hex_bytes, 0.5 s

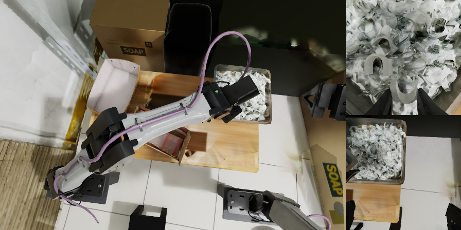R 355 390 141, 3 89 45, 100 1 -9, 90. L 192 612 199, 39 88 26, 59 -2 -81, 24. Camera 701, 0 97 26, 100 0 0

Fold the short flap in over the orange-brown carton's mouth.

800800800800800800000811803740805823831935
